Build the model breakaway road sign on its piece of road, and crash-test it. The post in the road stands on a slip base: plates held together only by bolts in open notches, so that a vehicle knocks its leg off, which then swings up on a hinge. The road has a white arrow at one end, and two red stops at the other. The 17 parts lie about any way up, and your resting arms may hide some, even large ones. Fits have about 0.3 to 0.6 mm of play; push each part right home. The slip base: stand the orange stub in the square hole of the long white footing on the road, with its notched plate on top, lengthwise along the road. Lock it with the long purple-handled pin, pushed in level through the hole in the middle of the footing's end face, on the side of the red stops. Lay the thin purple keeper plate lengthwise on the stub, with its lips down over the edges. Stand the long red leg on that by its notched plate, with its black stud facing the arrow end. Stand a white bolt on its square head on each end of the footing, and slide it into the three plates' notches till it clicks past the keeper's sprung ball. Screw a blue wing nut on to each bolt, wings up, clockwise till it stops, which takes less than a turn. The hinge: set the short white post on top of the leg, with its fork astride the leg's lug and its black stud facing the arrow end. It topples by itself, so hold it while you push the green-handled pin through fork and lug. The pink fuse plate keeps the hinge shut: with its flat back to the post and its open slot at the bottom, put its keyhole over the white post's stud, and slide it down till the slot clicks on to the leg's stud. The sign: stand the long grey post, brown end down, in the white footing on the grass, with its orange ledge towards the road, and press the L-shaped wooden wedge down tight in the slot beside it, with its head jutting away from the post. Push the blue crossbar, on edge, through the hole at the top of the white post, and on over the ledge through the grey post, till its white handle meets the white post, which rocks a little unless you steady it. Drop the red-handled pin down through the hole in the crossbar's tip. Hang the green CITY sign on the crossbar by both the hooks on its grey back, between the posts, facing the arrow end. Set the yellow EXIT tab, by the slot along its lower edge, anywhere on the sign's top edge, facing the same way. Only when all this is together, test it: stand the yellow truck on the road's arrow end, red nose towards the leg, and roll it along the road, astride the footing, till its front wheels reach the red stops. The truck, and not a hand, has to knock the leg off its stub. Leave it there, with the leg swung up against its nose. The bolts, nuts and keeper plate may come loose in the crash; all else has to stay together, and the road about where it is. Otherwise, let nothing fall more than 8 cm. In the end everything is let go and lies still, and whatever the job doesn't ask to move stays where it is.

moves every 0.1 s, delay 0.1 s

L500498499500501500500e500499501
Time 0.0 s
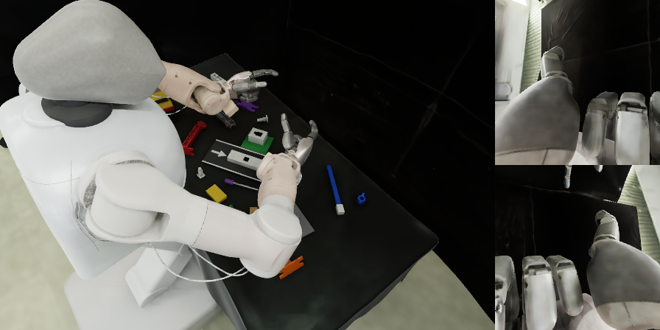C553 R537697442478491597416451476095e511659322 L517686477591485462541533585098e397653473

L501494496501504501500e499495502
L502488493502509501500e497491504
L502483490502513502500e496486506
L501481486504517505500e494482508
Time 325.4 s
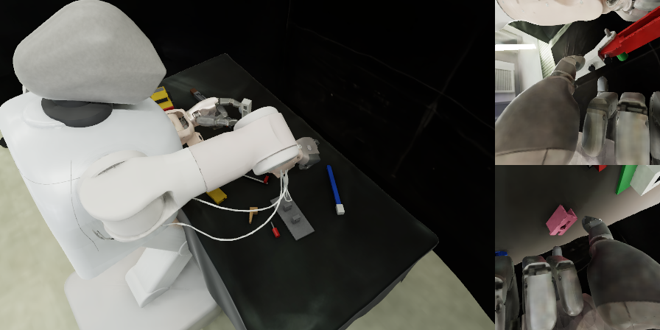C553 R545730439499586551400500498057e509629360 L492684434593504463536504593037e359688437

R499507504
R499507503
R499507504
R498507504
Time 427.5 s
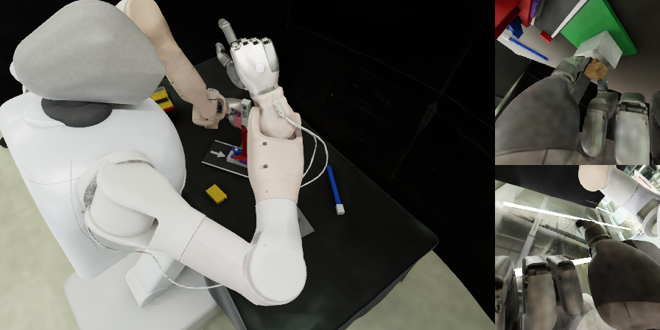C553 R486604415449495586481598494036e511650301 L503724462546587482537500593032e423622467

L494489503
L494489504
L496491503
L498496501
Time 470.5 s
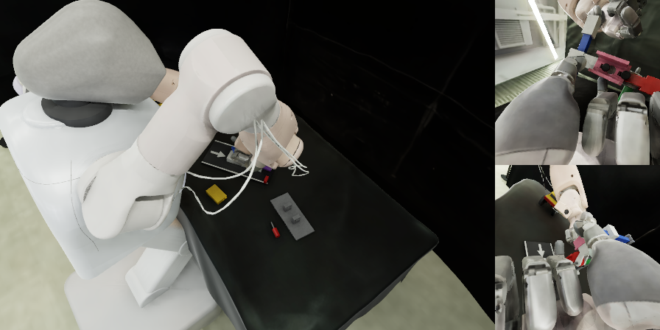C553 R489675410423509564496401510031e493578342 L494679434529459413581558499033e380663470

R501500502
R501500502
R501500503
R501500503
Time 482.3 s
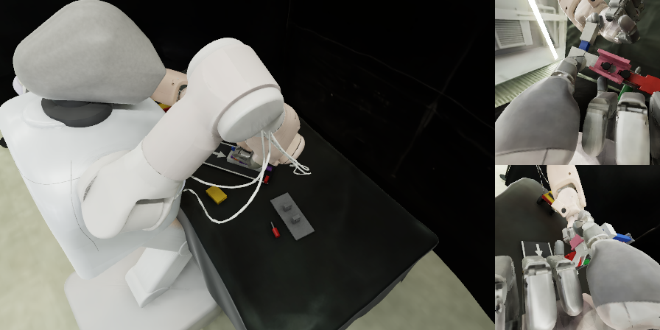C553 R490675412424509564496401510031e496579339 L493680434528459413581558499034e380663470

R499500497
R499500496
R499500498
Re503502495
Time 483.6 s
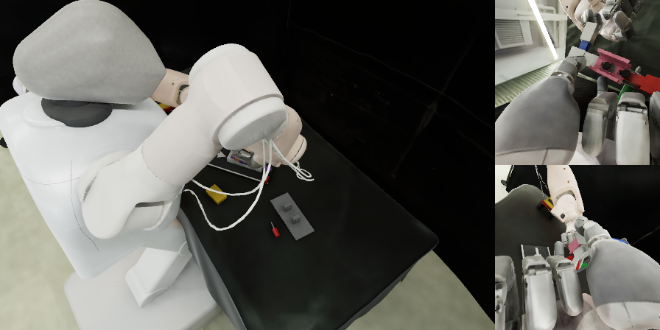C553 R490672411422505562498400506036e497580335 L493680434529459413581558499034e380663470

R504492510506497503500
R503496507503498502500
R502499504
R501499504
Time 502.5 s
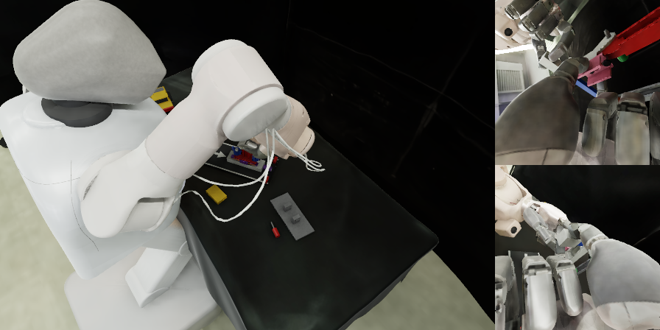C553 R493669417420499560502400501017e498582341 L492684431595499468532496595025e361690433

R497500498 L500500505
R498500498 L499500505
R498500498 L499500505
R497500498 L500500505
R498500498 L500500505
R498500498 L500500505
R498500498 L500500505
R498500498 L500500505
R498500498 L500500505
R498500498 L500500505
R498500498 L500500505
R498500498 L500500505
R498501498501499500490 L500500505
R497501498 L500500505
R498501498501499499490 L500500504
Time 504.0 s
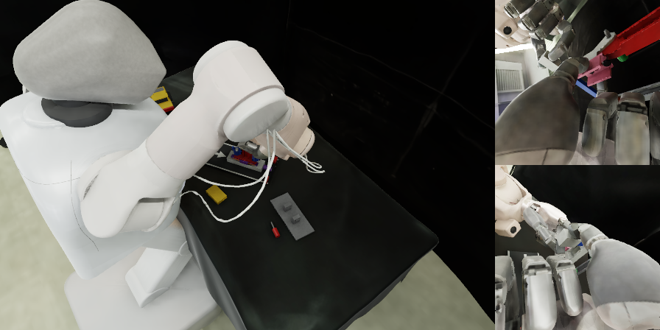C553 R493669417420498560502400500017e498582341 L492684432595499470530496595025e361690433

R500501499502500499490
hold
hold
hold
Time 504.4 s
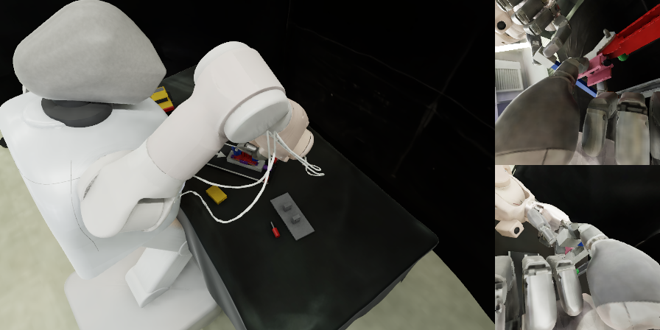C553 R492670417419498559501400498017e498582341 L492684432596499470529497595025e361690433

hold
hold
R500499500
R500499500498500500490
R500499500497500501490
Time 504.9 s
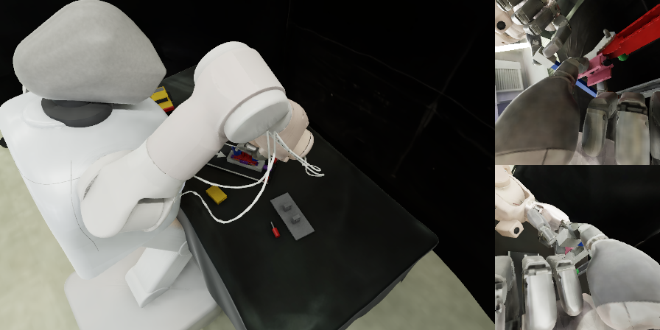C553 R492670417419498559501400499017e498582341 L492684432596499471529496596025e361690433

Re499499500 Le500498506
R500499500498500501490 L500500500499500501490
Re499499501 Le500498504
R500499500 L499500499
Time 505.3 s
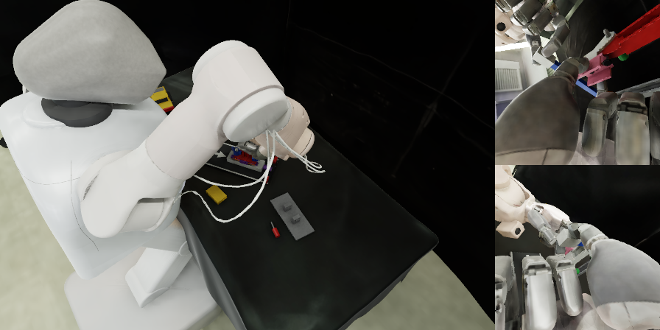C553 R492669417420499559503400501017e498582341 L492684433596500471529497596025e361690434

Re498499501 Le500499503
R500499500497500501490 Le500501498
Re498498501 Le501499503
R500499500
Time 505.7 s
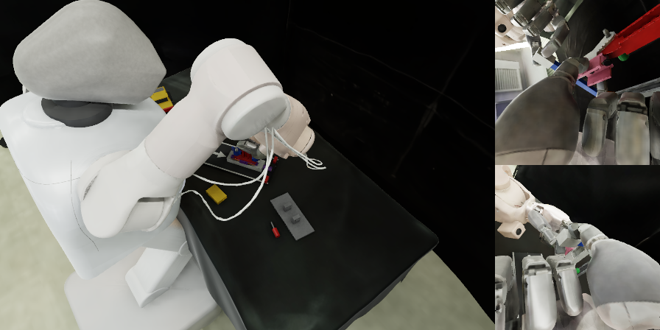C553 R492669417420499559503400503017e497581342 L492684432596500471529497596025e361690434

Re498499502 Le501499504
R500499501497500501490 L500500499499500500490
hold
hold
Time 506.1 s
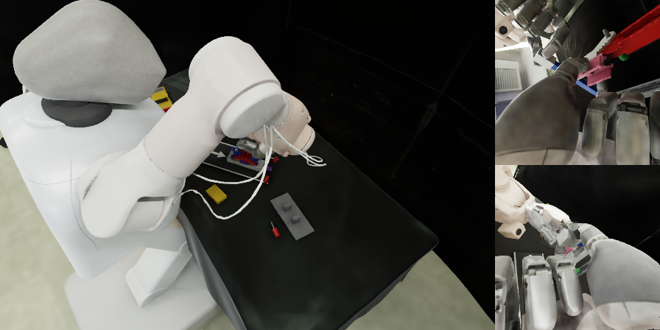C553 R492669417420500559504400505017e497581342 L492684432596500471529498596025e361689435

hold
hold
hold
hold
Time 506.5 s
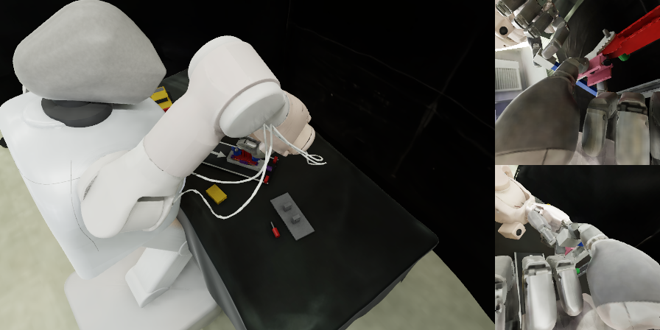C553 R492669417419500559504400505017e496581342 L492684432596500471529498596025e361689436

hold
hold
R501500501
Re500500501 Le501498506
R500500501 L500500499
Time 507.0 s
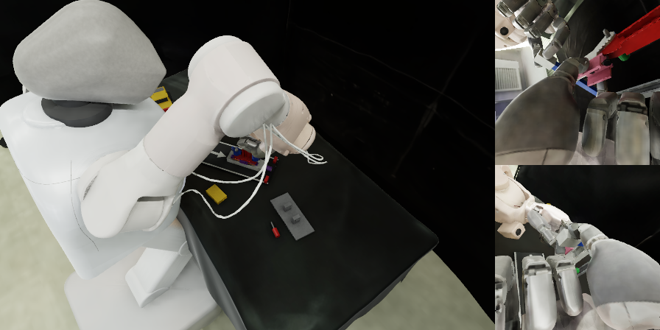C553 R493669417419500559504400506017e496581342 L492684432596499471529498596025e361689436

R500500502
R501500503 Le499502495
R501500503 Le499501496
R501500503
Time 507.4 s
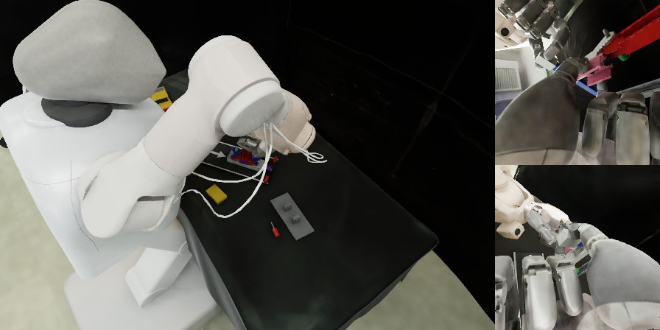C553 R493669418419500559504400506017e496581343 L492684432596500471529498596025e361689436

R501500503
R502500503
R502500503e497500506
R501500504e497500506
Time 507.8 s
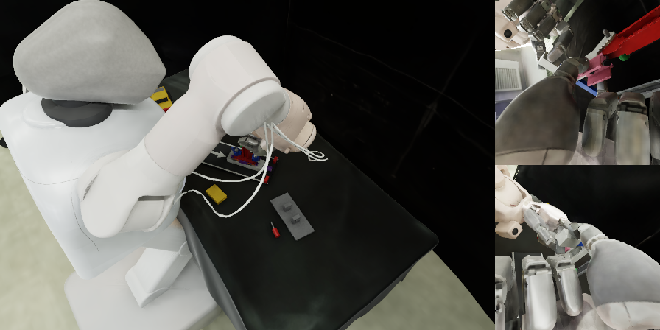C553 R493669419419500559504400506017e496581344 L492684432596500471529498596025e361689436

R500500502
R501500501
R501500501
R500499500
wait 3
R501500502
R501500504
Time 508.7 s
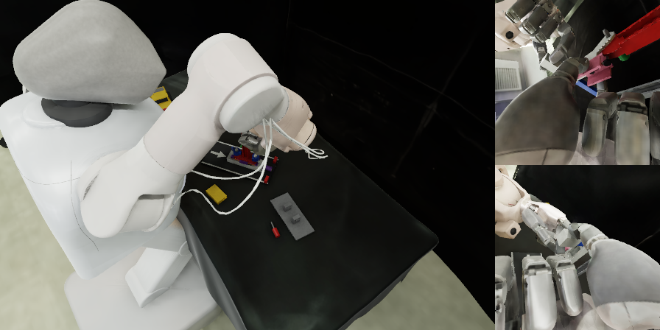C553 R493669420419500559504400506017e496581345 L492684432596500471529498596025e361689436

R501500503
R501500503
R501500503
R501500503
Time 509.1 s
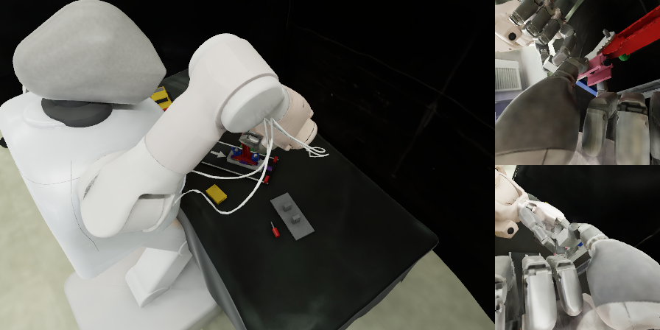C553 R494669421419500559504400506017e496582346 L492684432596500471529498596025e361689436

R501500504
R502500504
R502500503
R501500503
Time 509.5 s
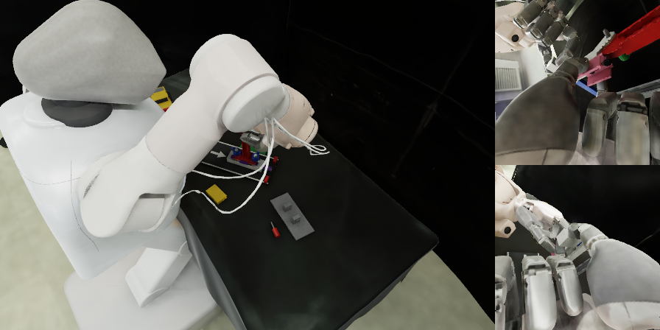C553 R495669422419500559504400506017e496582347 L492684432596500471529498596025e361689436

R501500503
R501500503
R501500503
hold
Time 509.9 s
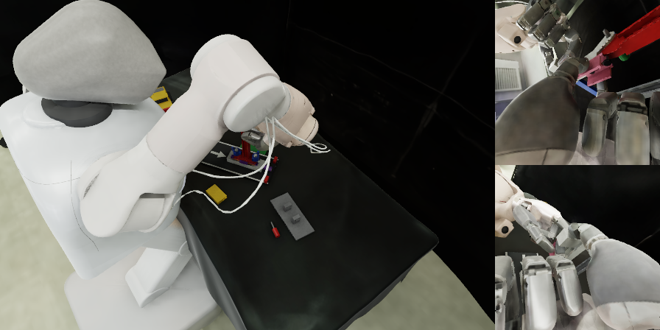C553 R495669424419500559504400506017e497583347 L492684432596500471529498596025e361689436

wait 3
L500500501
R500500501 L500501501499500501490
R501500502 L500500501
R501500502 L501500502
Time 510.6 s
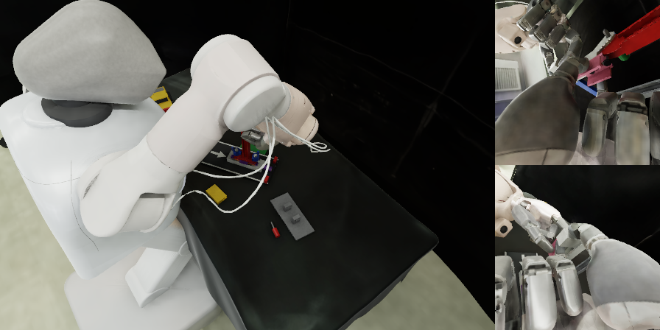C553 R495669424419500559504400506017e497583347 L492684432596500471529499596025e361689435

R501500502 L501501502498500500490e499503491
R500500502 L500500502e498503491
L500501501
L500502501
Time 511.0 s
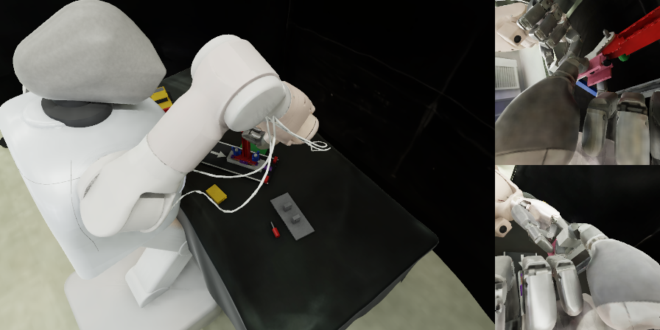C553 R495669425419500559504400506017e497583348 L492684433596499471529500596025e361690434

L500503501
L500503500
L500503500
L500503501
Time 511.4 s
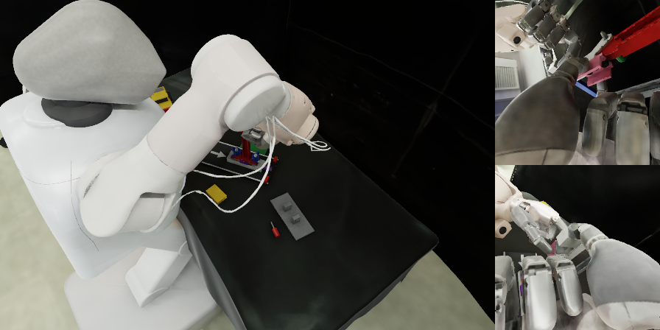C553 R495669425419500559504400506017e497583348 L492685433596499471529500596025e361690433

hold
hold
hold
hold
R500500500500500500522
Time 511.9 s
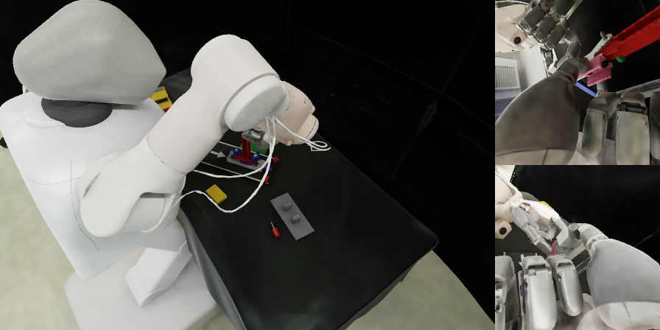C553 R495669425419500559504400506017e497583348 L492685433596499471529500596025e361690433

R500500500500500500522 L500502501
R500500500500500500514 L500502500
Le499502493
Le499502493
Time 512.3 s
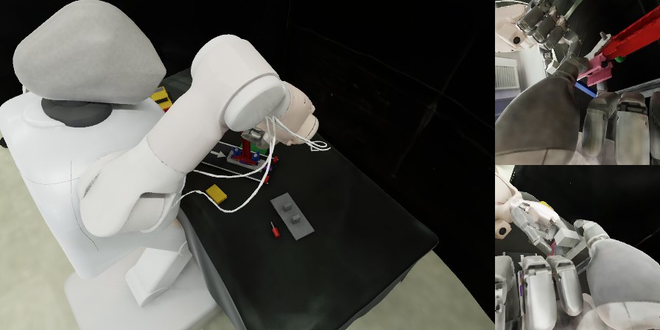C553 R495669425419500559504400506034e497583348 L492685433596499471529500596025e361690433

hold
R502500498
R503500497
R504500496
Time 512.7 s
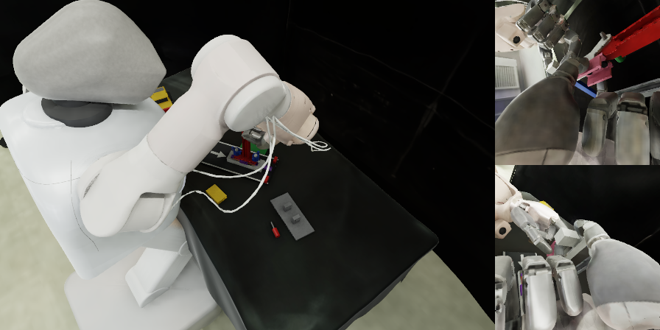C553 R496669425419500559504400506034e497583348 L492685433596499471529500596025e361691431

R504500495
R503500496
R503500496
R503500496
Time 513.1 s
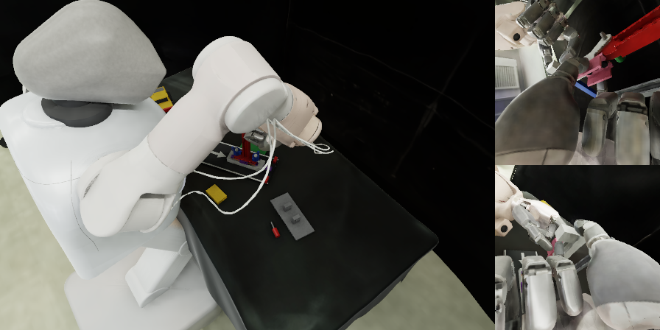C553 R497669423420500559504400506034e497583347 L492685433596499471529500596025e361691431

R502500497
R502500497
R503500497
R503500497
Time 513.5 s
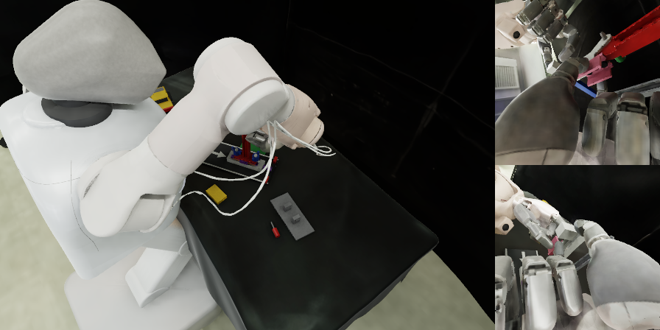C553 R498669422420500559504400506034e498583346 L492685433596499471529500596025e361691431

R502500497
R502500497
R502500497
R502500496
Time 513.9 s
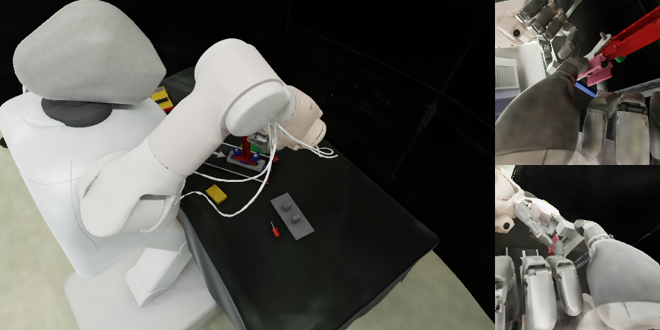C553 R499669421420500559504400506034e498584345 L492685433596499471529500596025e361691431

R502500496
R502500498
hold
hold
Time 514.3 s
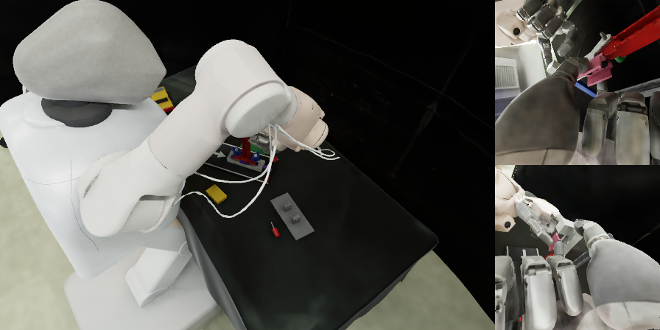C553 R500668420420500559504400505034e498584345 L492685433596499471529500596025e361691431

hold
hold
L500500500500500501520
L500500500500500501520
L500500500500500500512
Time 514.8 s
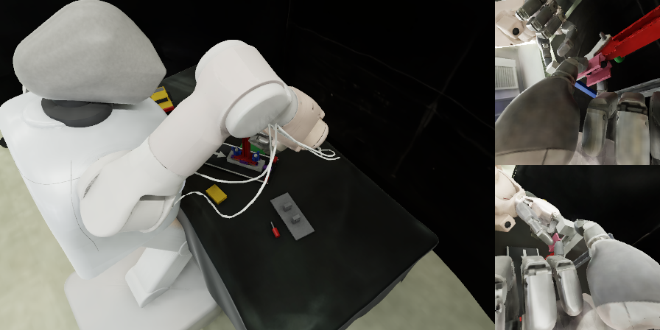C553 R500668420419500559504400506034e498584345 L492686433596500471529501596033e361691431

L500498500
hold
hold
L498499501
L496499502
